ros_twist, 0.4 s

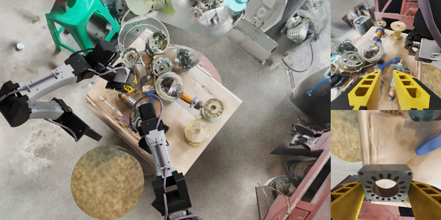R 173 -47 54, -4 -1 -100, 99 11 -4, 73. L 271 139 165, 27 -77 -58, -94 -35 1, 22. Camera 90 -172 1304, 16 13 -98, 63 -77 0

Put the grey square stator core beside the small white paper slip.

right_twist: {linear: {x: 0.000, y: -0.001, z: -0.048}, angular: {x: 0.01, y: 0.00, z: 0.00}}
right_gripper: {position: 0.032}
left_twist: {linear: {x: 0.000, y: 0.000, z: 0.000}, angular: {x: 0.00, y: 0.00, z: 0.00}}
left_gripper: {position: 0.022}
